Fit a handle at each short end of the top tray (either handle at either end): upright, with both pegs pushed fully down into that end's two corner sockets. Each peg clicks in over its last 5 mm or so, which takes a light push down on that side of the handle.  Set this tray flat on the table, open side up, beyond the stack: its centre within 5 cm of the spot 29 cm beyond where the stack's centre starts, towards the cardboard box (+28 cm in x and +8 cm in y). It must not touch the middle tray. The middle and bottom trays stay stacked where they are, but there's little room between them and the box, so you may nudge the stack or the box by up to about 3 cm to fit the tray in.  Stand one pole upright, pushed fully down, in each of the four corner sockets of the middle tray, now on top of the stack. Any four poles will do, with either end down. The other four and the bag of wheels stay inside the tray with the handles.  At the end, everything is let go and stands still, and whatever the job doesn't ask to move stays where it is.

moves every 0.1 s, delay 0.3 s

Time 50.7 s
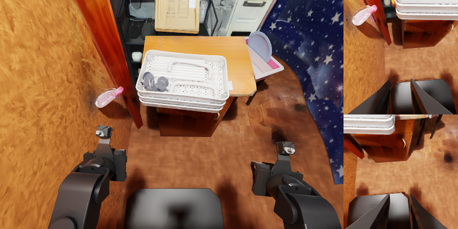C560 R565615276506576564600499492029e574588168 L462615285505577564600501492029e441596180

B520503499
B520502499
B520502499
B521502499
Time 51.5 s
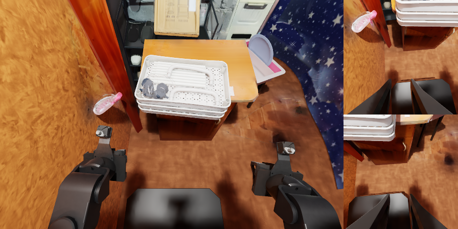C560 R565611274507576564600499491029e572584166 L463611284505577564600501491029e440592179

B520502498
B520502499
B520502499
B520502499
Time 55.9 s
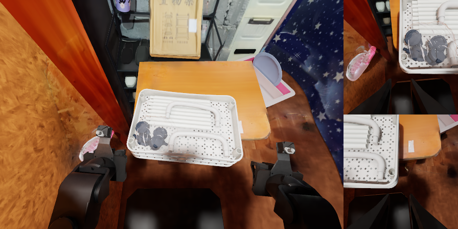C561 R565622274507576564600499490029e572594166 L463621284506577564599501490029e439603180

B521502499
B520502499
B520502499
B520502499
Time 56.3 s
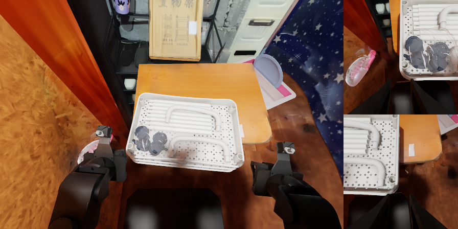C560 R564614279507576564600499491029e571586171 L461614289505577564600501491029e439595184

B520502499
B521502499
B521502498
B521502498
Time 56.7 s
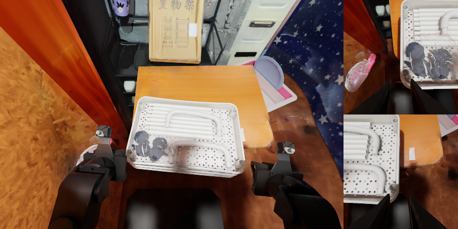C559 R561618278507576564600499491029e568590170 L458617288505577564600501491029e436599183

B520502499
B520502499
B520502499
B520502499
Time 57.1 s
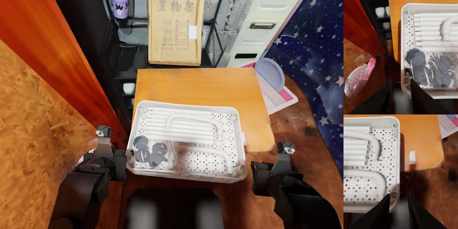C560 R564616276506576564600499492029e572589168 L461616285505577564600501492029e440597180

B521502499
B521502499
B521502498
B521502498
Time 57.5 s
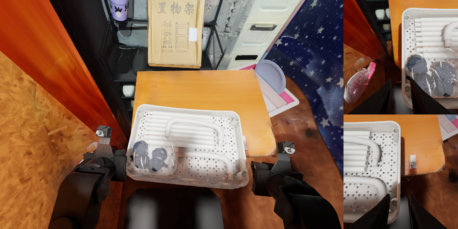C560 R563616277507576564600499491029e571589169 L461616287505577564600501491029e438597182

B520502498
B520502499
B520502499
B515502499
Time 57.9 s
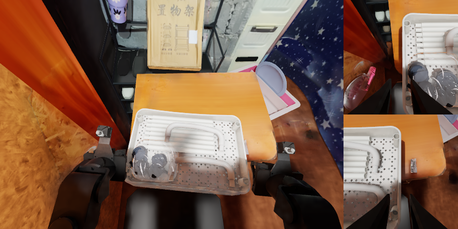C560 R565616278507576564600499492029e573589170 L462616288505577564600501491029e440597182

B510502499
B506501500
hold
hold
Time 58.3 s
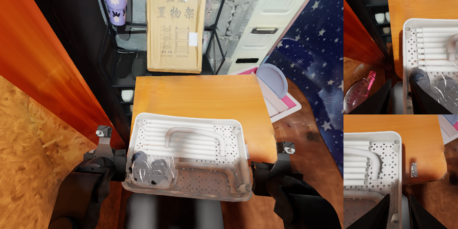C560 R563616277506576564600499493029e572589169 L460616285504577564600501493029e440597179

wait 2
B505500500
B510499500
B514497500
B517496500
B519495500
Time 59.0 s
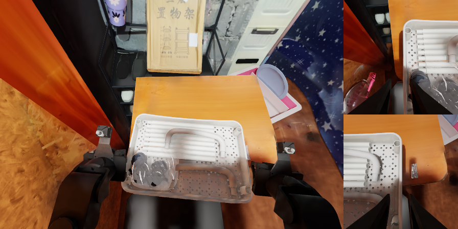C560 R563615273507576564600499491029e571588165 L460615282505577564600501491029e438596178

B519494501
B519494501
B519493501
B519493500
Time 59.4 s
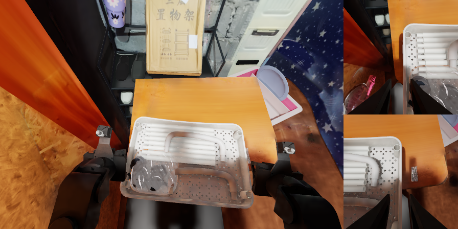C560 R564615275507576564600499491029e572588167 L461615285505577564600501491029e439596180

B519493500
B519494500
B519494501
B519494501
